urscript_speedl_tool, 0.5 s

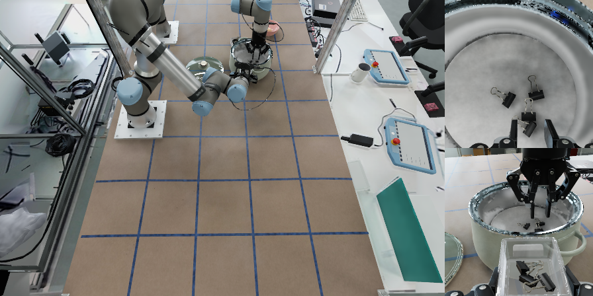R 117 866 925, 20 46 87, 98 0 -22, 64. L 190 905 1102, 0 100 0, 99 0 -15, 31. Camera 1015, 0 88 48, 100 0 0

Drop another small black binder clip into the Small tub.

speedl(in_tool([0.000, 0.000, 0.000, 0.00, 0.00, 0.00]), a=5) # right
rq_move(185) # right
speedl(in_tool([0.000, 0.000, 0.037, 0.00, 0.02, 0.00]), a=5) # left
rq_move(165) # left
